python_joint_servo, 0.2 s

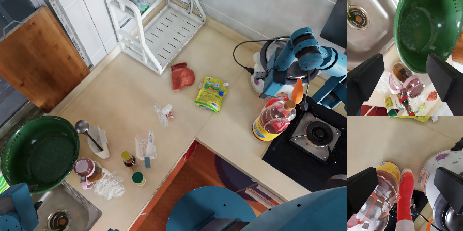R joints 145 -61 46 111 66 -123 -158, 394 -415 230, 1 -1 -100, 64 -77 1, 72. L joints -116 -94 78 -118 -7 118 -63, 521 480 215, 46 -16 -88, 82 -31 48, 54. Camera 207 139 1074, 32 -22 -92, -56 -83 0
right.servo_j([2.531, -1.061, 0.809, 1.934, 1.152, -2.151, -2.765])
right.gripper.move(0.072)
left.servo_j([-2.033, -1.633, 1.364, -2.061, -0.114, 2.057, -1.101])
left.gripper.move(0.054)

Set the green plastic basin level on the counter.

right.servo_j([2.524, -1.057, 0.809, 1.938, 1.148, -2.147, -2.765])
left.servo_j([-2.042, -1.612, 1.341, -2.049, -0.133, 2.052, -1.134])
